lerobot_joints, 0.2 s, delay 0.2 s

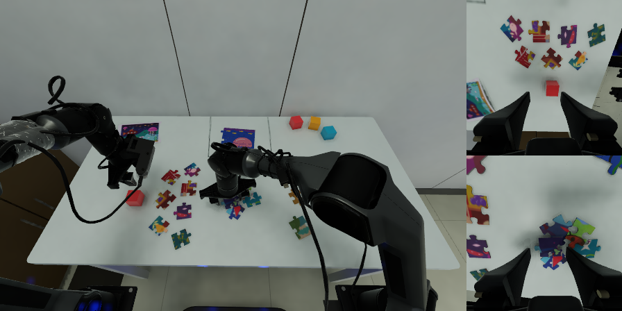R joints 51 126 -90 -3 57 40, 276 18 28, 0 -1 -100, 22 -98 1, 65. L joints -2 96 -66 -1 64 86, 310 288 127, -1 0 -100, -100 -2 1, 56. Camera 9 0 617, 60 1 -80, 0 -100 -1
{"right_j1.pos": 50.9, "right_j2.pos": 126.0, "right_j3.pos": -90.2, "right_j4.pos": -3.3, "right_j5.pos": 57.1, "right_j6.pos": 40.3, "right_grip.pos": 65, "left_j1.pos": -1.7, "left_j2.pos": 95.7, "left_j3.pos": -66.3, "left_j4.pos": -0.6, "left_j5.pos": 64.3, "left_j6.pos": 85.9, "left_grip.pos": 56}

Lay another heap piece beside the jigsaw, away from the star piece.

{"right_j1.pos": 50.7, "right_j2.pos": 127.4, "right_j3.pos": -89.5, "right_j4.pos": -3.3, "right_j5.pos": 55.1, "right_j6.pos": 39.2, "right_grip.pos": 66, "left_j1.pos": -1.7, "left_j2.pos": 95.7, "left_j3.pos": -66.3, "left_j4.pos": -0.6, "left_j5.pos": 64.3, "left_j6.pos": 85.9, "left_grip.pos": 56}
